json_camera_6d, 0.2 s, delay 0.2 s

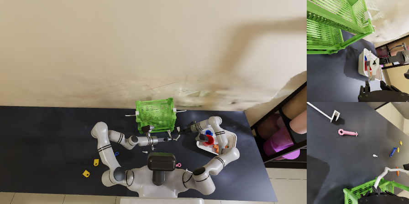R 206 248 1258, -62 39 68, -79 -25 -57, 5. L 117 275 1179, 77 10 63, 63 -25 -74, 34. Camera 1422, -1 -54 -84
{"right": {"position": [0.206, 0.248, 1.258], "rotation": [0.055, 0.886, -0.460, -0.786, -0.245, -0.567], "gripper": 0.005}, "left": {"position": [0.117, 0.275, 1.179], "rotation": [-0.082, -0.964, 0.252, 0.629, -0.246, -0.738], "gripper": 0.034}}

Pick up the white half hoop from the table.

{"right": {"position": [0.202, 0.247, 1.256], "rotation": [0.062, 0.889, -0.454, -0.786, -0.237, -0.571], "gripper": 0.000}, "left": {"position": [0.117, 0.276, 1.179], "rotation": [-0.082, -0.965, 0.251, 0.628, -0.245, -0.739], "gripper": 0.034}}
